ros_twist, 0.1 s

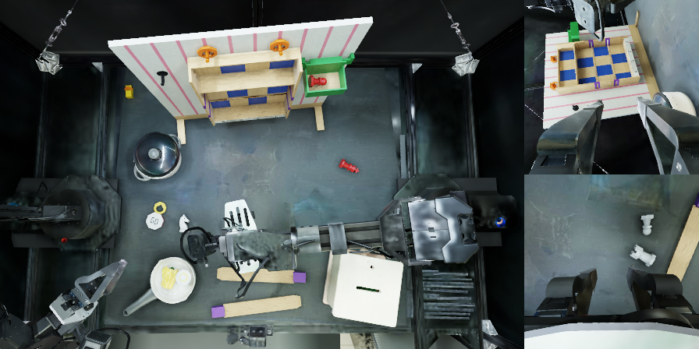R -39 21 112, 5 -5 -100, -98 -19 -4, 35. L -105 285 200, 62 -77 -14, -7 12 -99, 30. Camera 15 -2 855, 11 -1 -99, 0 -100 1

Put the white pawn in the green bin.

right_twist: {linear: {x: -0.011, y: 0.014, z: -0.036}, angular: {x: -0.12, y: 0.02, z: 0.08}}
right_gripper: {position: 0.036}
left_twist: {linear: {x: 0.000, y: 0.000, z: 0.000}, angular: {x: 0.00, y: 0.00, z: 0.00}}
left_gripper: {position: 0.030}
